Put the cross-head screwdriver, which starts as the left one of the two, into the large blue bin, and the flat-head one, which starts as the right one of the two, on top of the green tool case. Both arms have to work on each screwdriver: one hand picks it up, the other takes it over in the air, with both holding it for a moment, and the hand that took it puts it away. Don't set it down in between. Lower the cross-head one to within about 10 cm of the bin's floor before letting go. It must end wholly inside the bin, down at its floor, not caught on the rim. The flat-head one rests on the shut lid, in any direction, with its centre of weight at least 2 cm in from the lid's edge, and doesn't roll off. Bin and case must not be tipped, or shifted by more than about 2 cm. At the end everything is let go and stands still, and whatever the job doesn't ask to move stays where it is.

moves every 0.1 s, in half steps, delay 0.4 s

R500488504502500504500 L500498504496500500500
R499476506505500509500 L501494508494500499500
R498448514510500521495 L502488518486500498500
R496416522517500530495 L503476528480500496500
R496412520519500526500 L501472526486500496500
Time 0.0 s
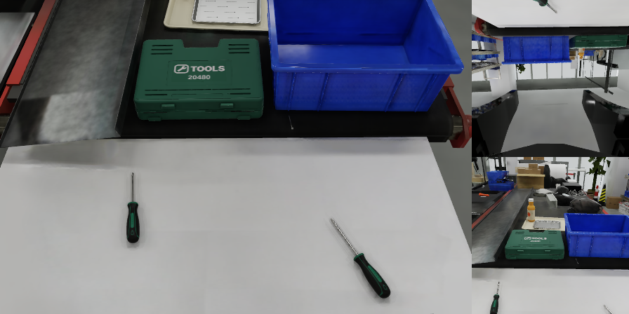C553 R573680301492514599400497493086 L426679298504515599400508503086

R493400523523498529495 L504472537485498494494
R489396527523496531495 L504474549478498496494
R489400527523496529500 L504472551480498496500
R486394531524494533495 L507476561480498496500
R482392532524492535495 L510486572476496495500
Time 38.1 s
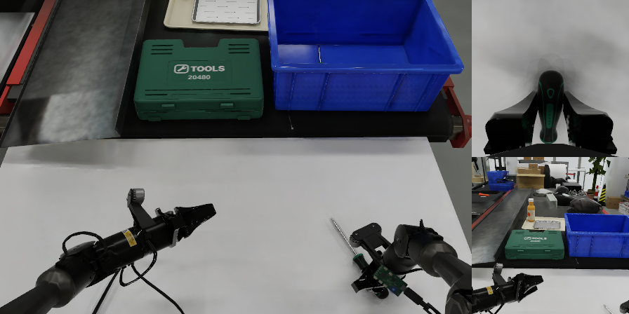C553 R580729336494600504410496457031 L489672349586511550469589534054

R501500506
R502500504
R502498504
R502500504
R502500504
R500498504
R500500504
R502500504
R502498504
R500498504
hold
R497486506
R495472506
R494454515506496497490
R492440519509492495490
R496444534517484490490
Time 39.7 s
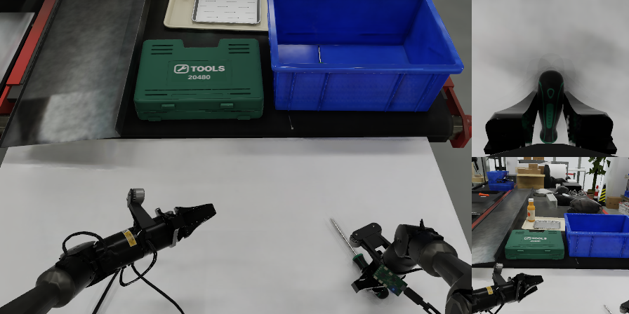C553 R580728337494600504410496456031 L489672349586511550469589534054

R501456546526478487490
R504468557532472482490
R504470569538470480490
R500468572541468478490
R496468570540466480490
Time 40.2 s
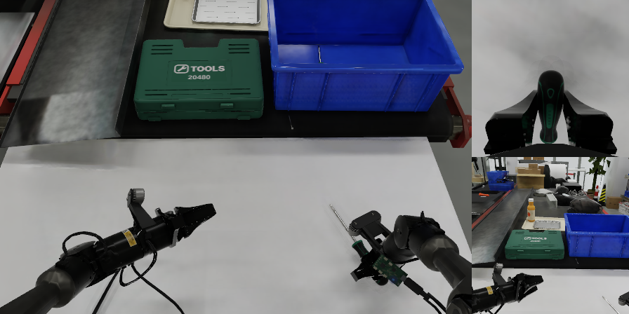C553 R579722343496599513412503452031 L489672349586511550469589534054

R490464567540466480490
R486460569542466481490
R478456568542466481490
R474452569544464481490
R466446567546464483490
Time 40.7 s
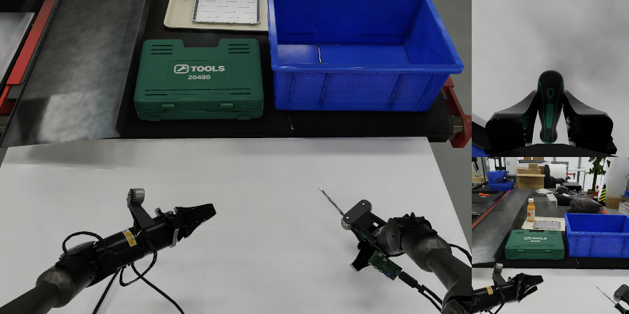C553 R579719357502593536425525439031 L489672349586511550469589534054

R462438566546464483490
R455432563548464483490
R451426561550462486490
R443422556552462486490
R438416551552462488490
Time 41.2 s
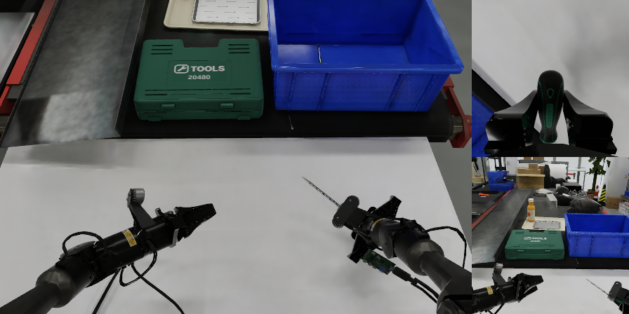C553 R575715368501582557443547433031 L489672349586511550469589534054

R430410546551462490490
R427406542553462492490
R422402533555462494490
R418398527555462494490
R415394519555460496490
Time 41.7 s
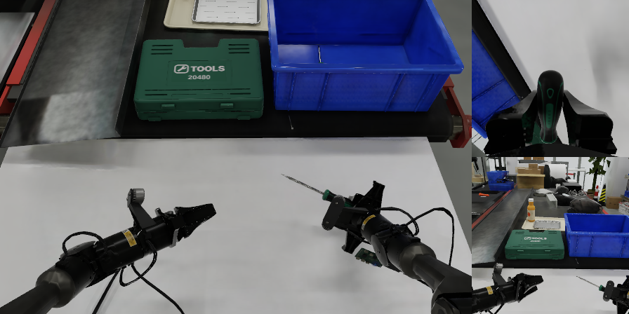C553 R566708376492566575464568436031 L489672349586511550469589534054

R412390512557460498490
R409388504558460501490
R408386496558460503490
R407384485558460505490
R408380477558460505490
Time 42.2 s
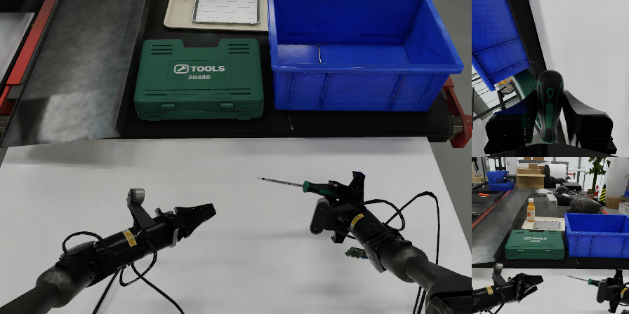C553 R554699380476547585483584449031 L489672349586511550469589534054

R411382470556462506490
R417384464553464510490
R433398466545470511490
R449408470539476512490
R466422478529484511490
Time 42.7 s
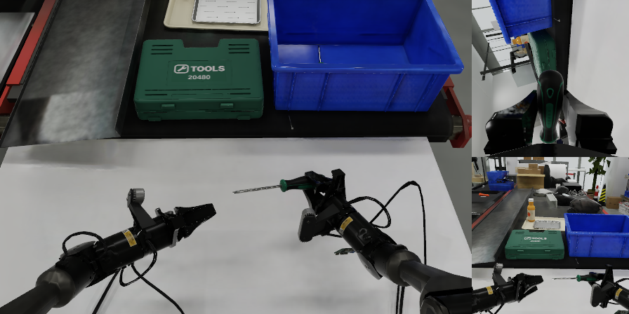C553 R539689378455525586495595470031 L489672349586511550469589534054

R478432483523490513490
R483438488519494512490
R485440488519494512490
R487440488517494512490
R489438491517494512490
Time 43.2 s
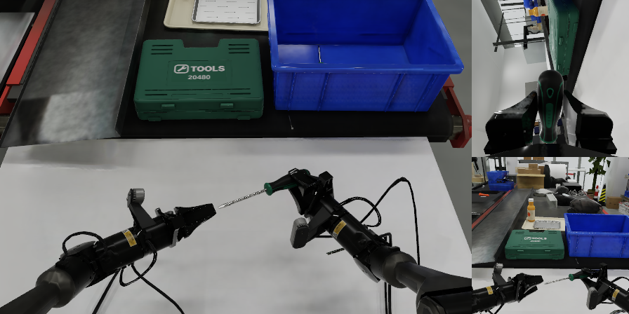C553 R532683375445513582498598483031 L489672349586511550469589534054

R491444491515496512490
R493452493513496510490
R494468495509498507490
R498486498
R500496500
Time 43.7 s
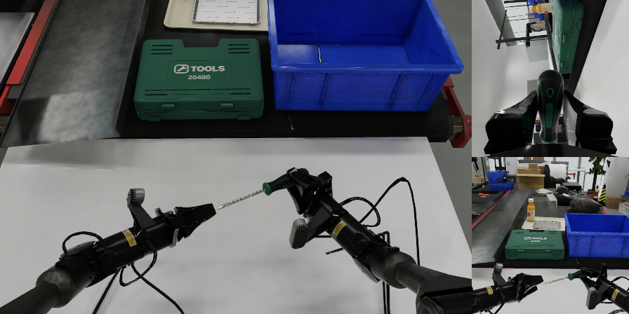C553 R531680374443509582496599486031 L489672349586511550469589534054

hold
hold
hold
hold
hold
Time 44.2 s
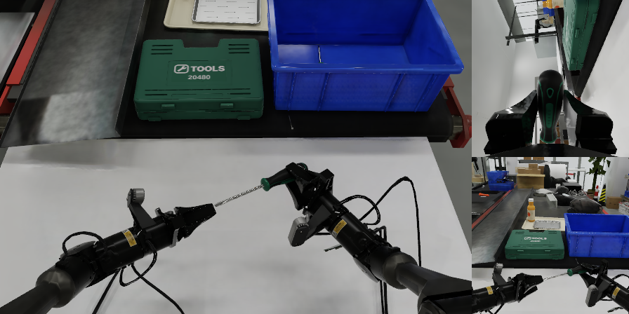C553 R530676374442504581493599490031 L489672349586511550469589534054

L509498507
L518498516
L526498521
L528502521500502500500
L526504519
L522504517
L520502514
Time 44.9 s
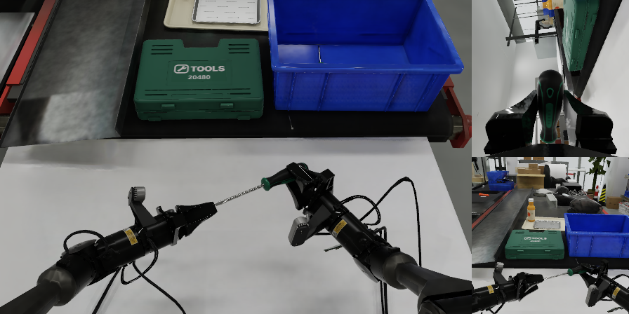C553 R530676374442504581493599490031 L491671351586510550469588535054

L515502510
L517502510
L517500510
L517500510
L513500508498500500460
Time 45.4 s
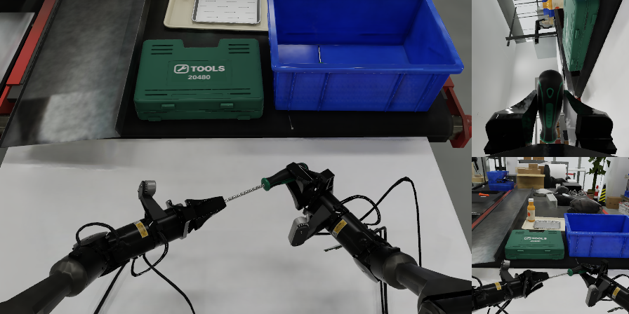C553 R530676374442504581493599490031 L495671354587510549470588536054

L509500505498500500460
L506500503498500500460
L506498503500500500480
L506498503500500500494
L506498503500500500494
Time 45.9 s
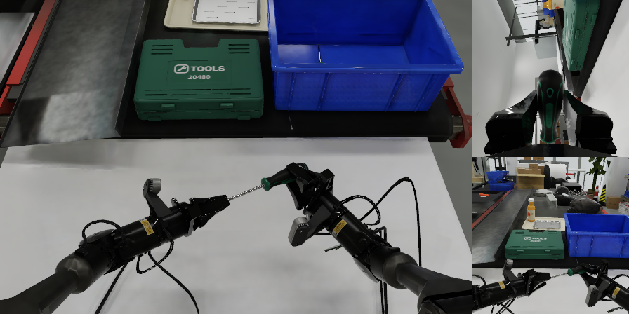C553 R530676374442504581493599490031 L496672355587510549470589535020

L504498502500500500494
hold
hold
hold
hold
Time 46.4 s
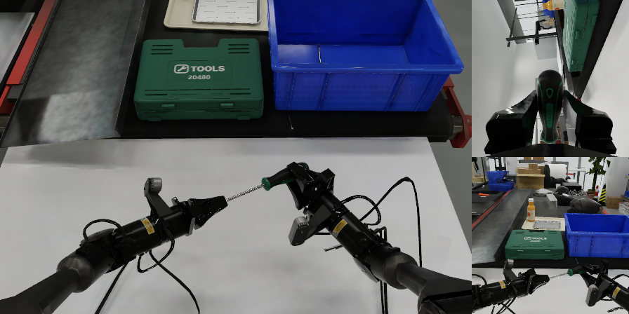C553 R530676374443504582492599490031 L497672355587510549470589535006

R498500500500500498528
R500500500500500498528
R500500500500500498523
R502504500498500500505 L500494498
R504506502 L500492496
R504504502 L500492496
R504504502 L500492496
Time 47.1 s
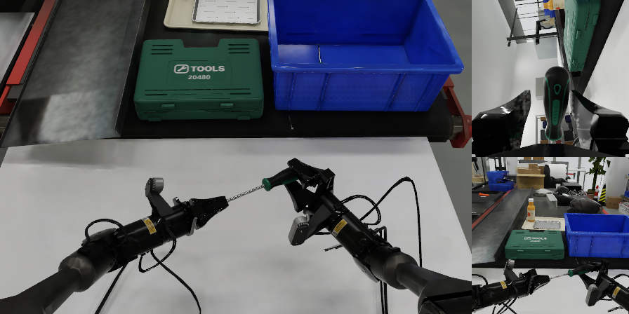C553 R530675374442503582493599491056 L497673356586512549468589534006

R514504487 L500492496
R525504475 L500494498
R541498454496504502500 L500494498
R551486441497506506500 L498496498
R546482447497506506500
R537480460497506508500 L496496514500496500494
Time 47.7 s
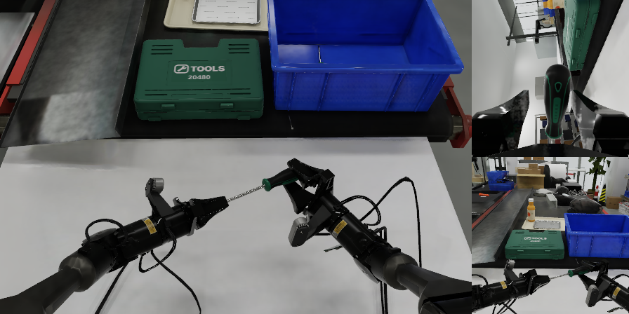C553 R531676372442504582493599490057 L497673355587511549469589534006

R529480471495508509500 L493494527502492498494
R518490482495506507500 L486490555502484496494
R511500493495504506500 L477490578502478496494
R510510501496504504500 L475498582502476498494
R510514503496504502500 L472502585500476498494
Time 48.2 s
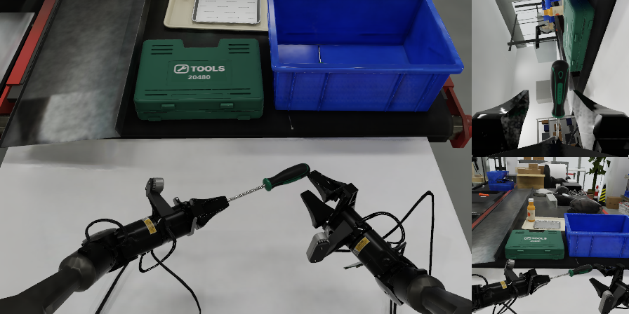C553 R539671363446504584490599489057 L497671356587510549470589535006

R510514503496504502500 L468500589502474498494
R509512505 L465496593502472496494
R507510505 L472498567502480498494
R504510502 L470496567502480498494
R502510502 L468494573502478498494
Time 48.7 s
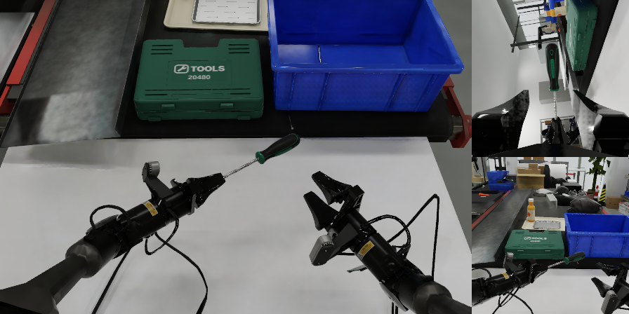C553 R540670361446503584488599489057 L494669370580505560470590532006

R500508502 L460490586502474496494
R500506502 L469490563502480498494
R500504500 L465490562502480496494
L460490568502478496494
L455486579503474494494
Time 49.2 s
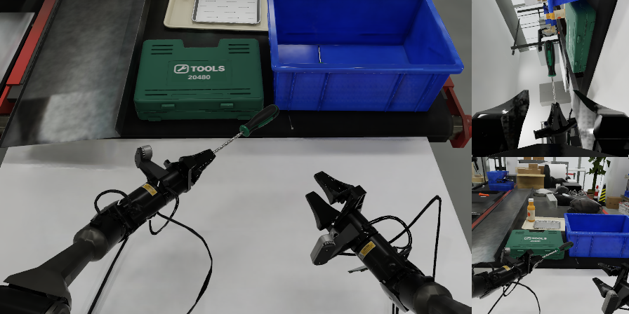C553 R540670362447503585488599488057 L489670385569502572469591527006

L465486556502482496494
L461486556502482496494
L457484560503480494494
L452482571503476494494
L462480552504482496494
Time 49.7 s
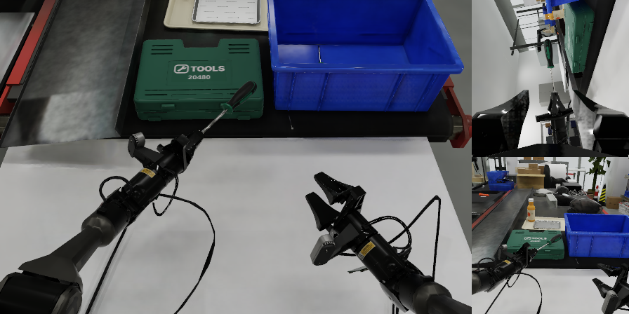C553 R541671362448504585488598488057 L482671399557500582471594520006

L458482552502482496494
L453482555503480494494
L446482564503478490494
L461476544505484494494
L457478541505484494494
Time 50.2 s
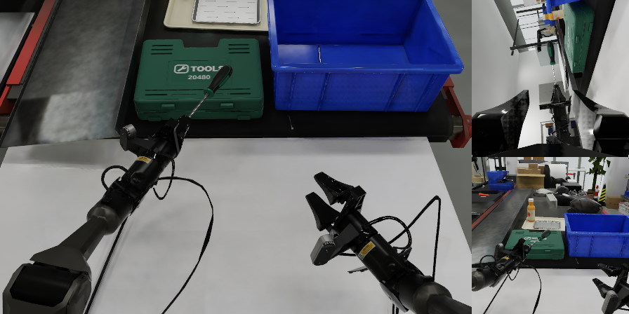C553 R541671362448504585488598488057 L473674411545500589474596513006

L450480547503482492494
L446478554503480488494
L442486554502480486494
L440490552500480484494
L445486544501484488494
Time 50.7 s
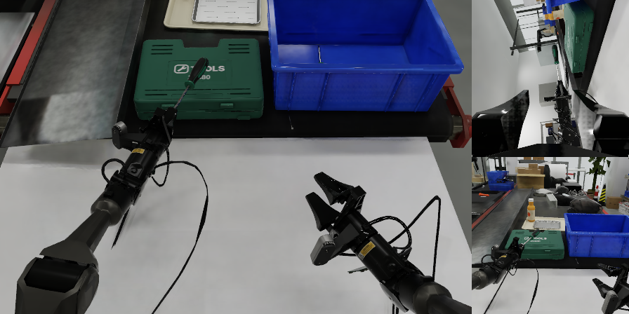C553 R541671362448504585488598488057 L464679423531501595482598505006

L453492539503486490494
L464494534505490493494
L475480523508494499494
L488478517509498505494
L496474514513500510494
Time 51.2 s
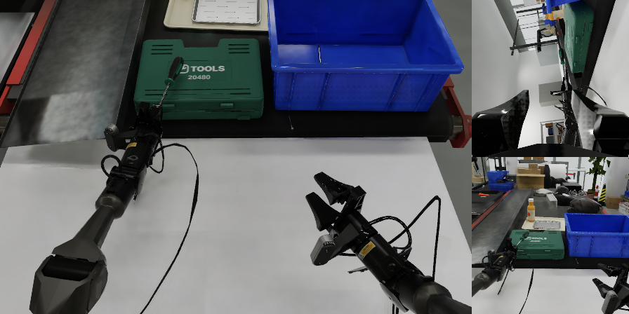C553 R541671362448504585488598488057 L453689433516505599498600496006

L499476512513500510494
L499472506511502511494
L500478504507502511494
L500482502507502513494
L502486502507502513494
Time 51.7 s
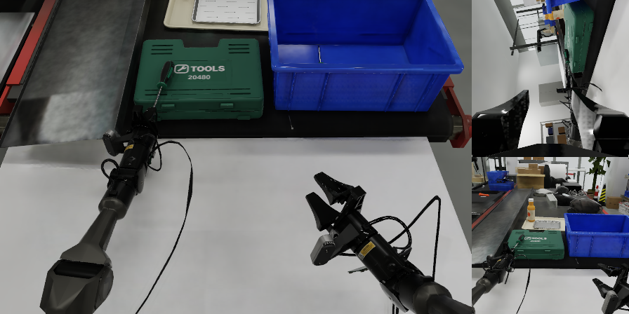C553 R541671362448504585488598488057 L449695438512503599504600496006

L502488502505502513494
L502492502505502513494
L500496502503502512494
L500496500503502512494
L500496500501502512494
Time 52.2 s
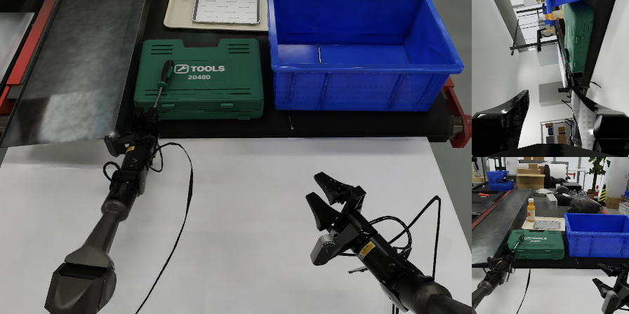C553 R541671362448504585488598488057 L450697438512501599505600498006

L502496500500502514494
L502496500500502514494
L502494500500502514494
L502494500498502514494
L500494500498502514494
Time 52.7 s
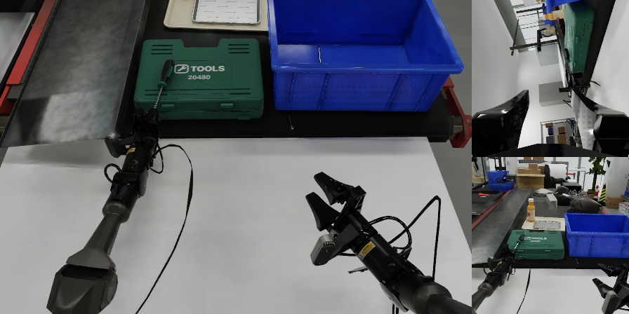C553 R541671362448504585488598488057 L450697439512499599505600500006

L500494500498502514494
L502494500499502512494
L502494500499502508494
L502494500
L500496500
hold
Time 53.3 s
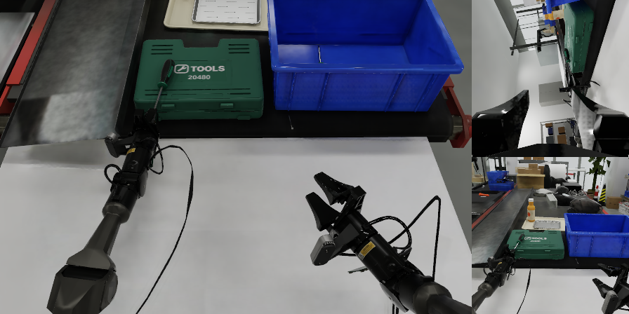C553 R541671362448504585488598488057 L449698439512499599502600501006

hold
hold
hold
L500498500500500500530
L500498500500500500530
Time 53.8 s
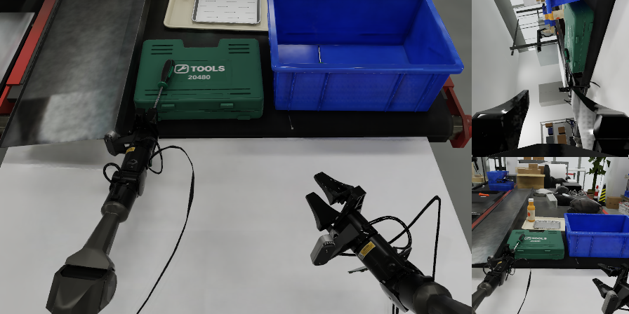C553 R541671362448504585488598488057 L449697439513500599499600500006

L500494500502500500522
L500482500506500499500
L500480500508500499500
L500480500508500499500
L500482500506500501500
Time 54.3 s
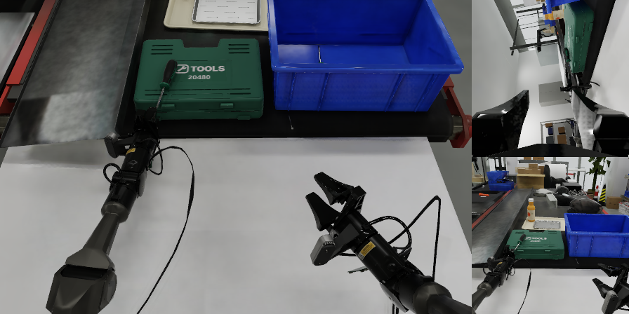C553 R541671362448504585488598488057 L449700439513504599499600496035

L500486496
L499492492
L498494480
L495492471
L494486461
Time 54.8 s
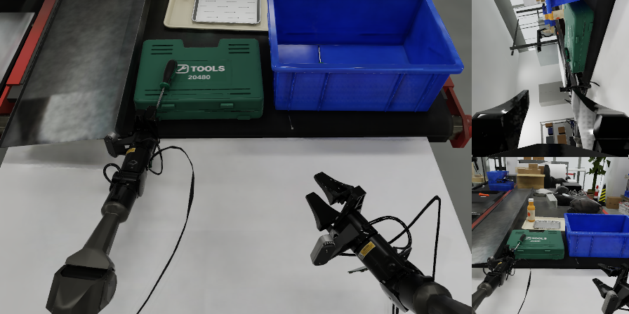C553 R541671362448504585488598488057 L449699439513502599499600498035

L493484455
L494480447
L492478447
L493480457
L494480463
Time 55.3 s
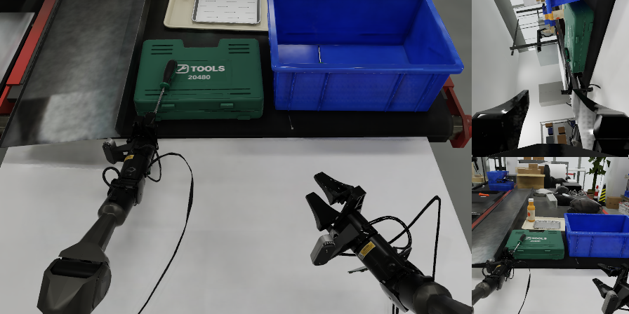C553 R541671362448504585488598488057 L449700432513503599499600497035

L493486469
L493490471
L495494477
L496498479
L496500483
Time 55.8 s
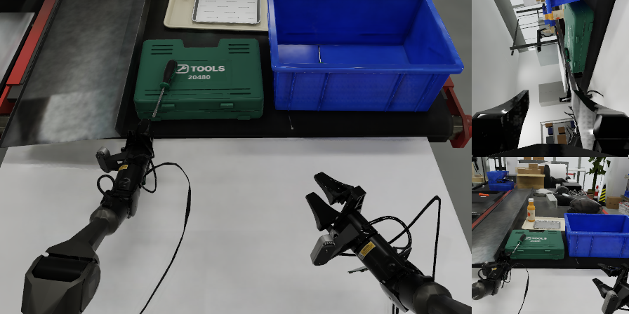C553 R541671362448504585488598488057 L448695424513501599499600499035

L496500483
L496500483
L496502485
L497504490
L496506496
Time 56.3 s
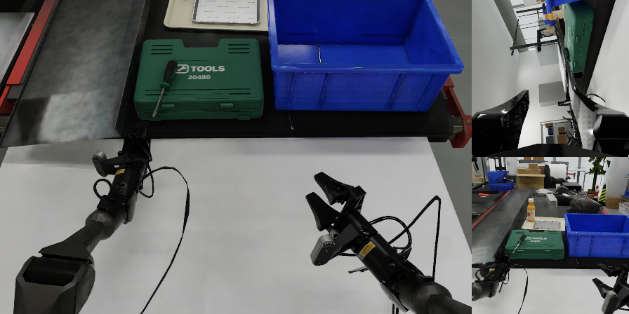C553 R541671362448504585488598488057 L447693420513500599499600500035

L496508498
L498510498
L498510498
L498508498
L498506500
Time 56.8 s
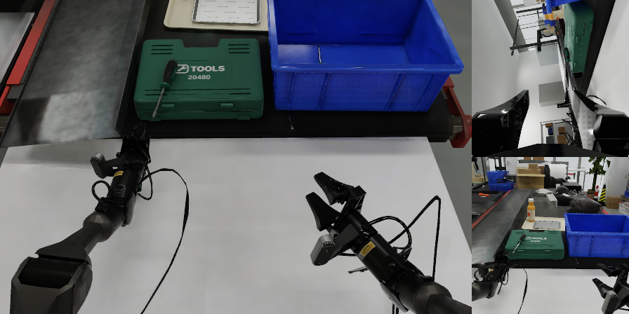C553 R541671362448504585488598488057 L447692418514500599499600500035

hold
hold
hold
hold
hold
hold
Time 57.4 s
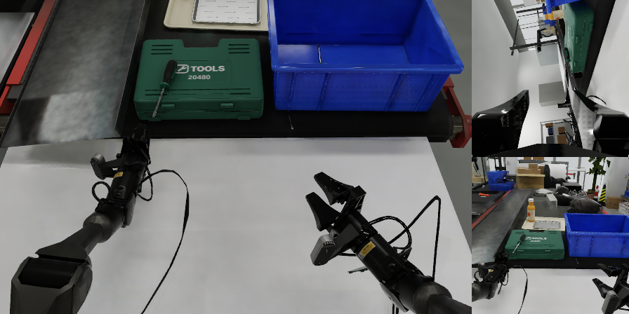C553 R541671362448504585488598488057 L447693418514501599499600499035

hold
hold
hold
hold
hold
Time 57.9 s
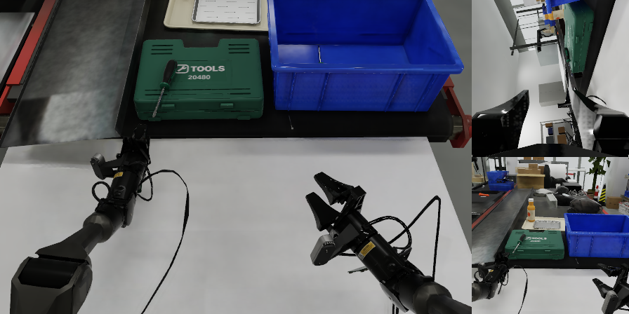C553 R541671362448504585488598488057 L447693418514501599498600499035

hold
hold
hold
hold
hold
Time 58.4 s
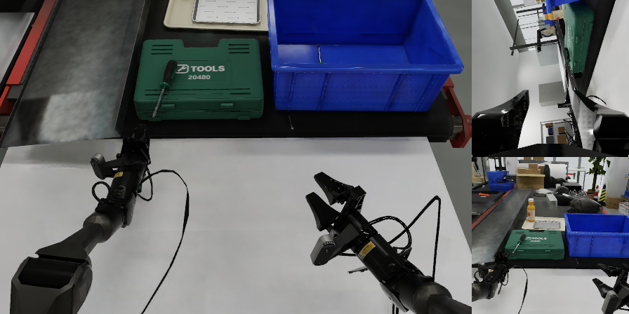C553 R541671362448504585488598488057 L447693418514501599498600499035

done
